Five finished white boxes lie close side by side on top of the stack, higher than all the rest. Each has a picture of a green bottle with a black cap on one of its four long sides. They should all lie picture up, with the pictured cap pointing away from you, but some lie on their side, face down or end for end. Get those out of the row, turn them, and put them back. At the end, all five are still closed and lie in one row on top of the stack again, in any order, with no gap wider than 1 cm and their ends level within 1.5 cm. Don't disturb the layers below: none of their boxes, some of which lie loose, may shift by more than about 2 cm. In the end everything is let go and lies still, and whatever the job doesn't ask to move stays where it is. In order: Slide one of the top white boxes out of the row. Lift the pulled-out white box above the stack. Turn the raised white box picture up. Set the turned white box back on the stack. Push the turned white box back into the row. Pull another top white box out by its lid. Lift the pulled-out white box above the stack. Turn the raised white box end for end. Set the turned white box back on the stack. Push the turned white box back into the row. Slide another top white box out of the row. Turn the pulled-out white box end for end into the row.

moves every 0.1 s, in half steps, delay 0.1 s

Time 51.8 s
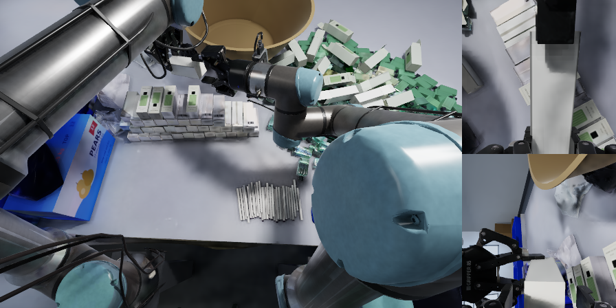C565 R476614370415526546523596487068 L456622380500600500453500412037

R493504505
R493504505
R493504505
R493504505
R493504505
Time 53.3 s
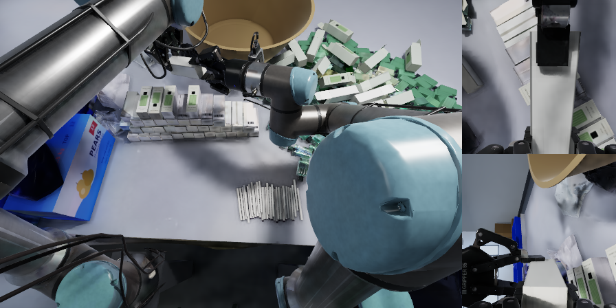C565 R473615371415526546523596487042 L456622380500600500453500412037

R500502500500500500460
R500500500500500500460
R500500500500500500460 L500500500500500500540
L500500500500500500540
L502500500500500500540
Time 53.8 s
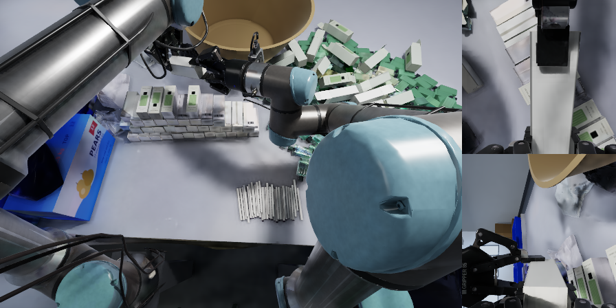C565 R473615371415526546523596487041 L456622380500600500453500412037

R500500500498500500490 L500500500500500500540
R500500500496500503490 L500500500500500500531
R500500500492502503490 L500500500500500500516
R500500500463510520490
R500500500434520534490
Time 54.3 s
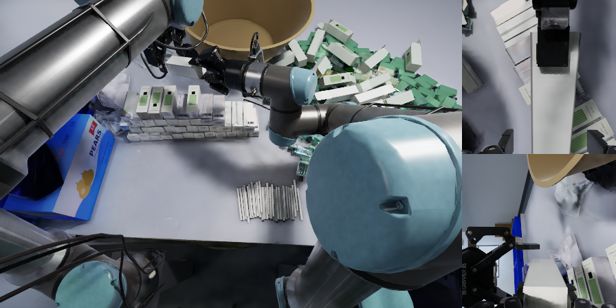C565 R473615371415526545522596486041 L456622380500600500453500412077

R500500500405530551490
R500500500384536562490
R500500500371540568490
R500498500366542573490
R500498500362544574490
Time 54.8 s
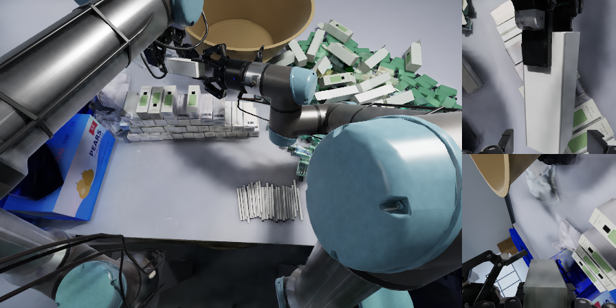C565 R473615371415526545493580440040 L456622380500600500453500412077

R500498500360544576490
R500498500360544576490
R500498500360544576490
R500498500360544576490
R500498500360542576490
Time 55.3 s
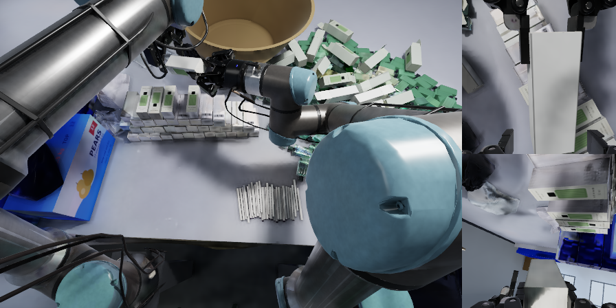C565 R473615371415526546455510411040 L456622380500600500453500412077

R500498498360542576490
R500498498360542576490
R500500500360542574490
R502500500360544574490
R502500502360544574490
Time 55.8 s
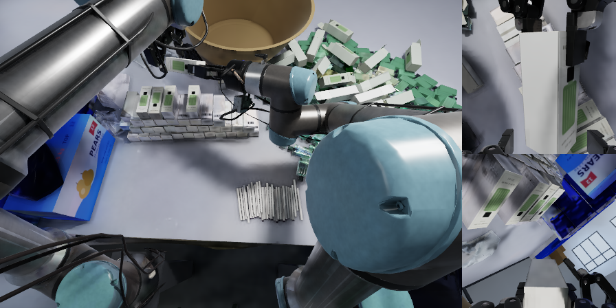C565 R473615371415526545450433444040 L456622380500600500453500412077

R502500502358544575490
R502498500393534557490
R502498500427522540490
R502496500459512523490
R502496500479506511490
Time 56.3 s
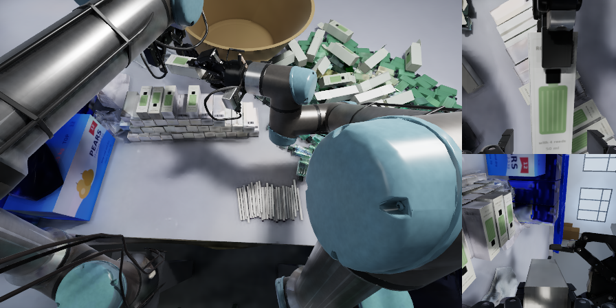C565 R473615371415526545473404506040 L456622380500600500453500412077

R502498500491504505490
hold
hold
hold
hold
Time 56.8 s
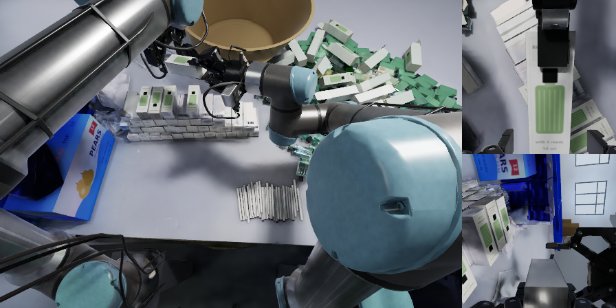C565 R473615371415526546477404514040 L456622380500600500453500412077

hold
hold
hold
hold
L502500500500500502460
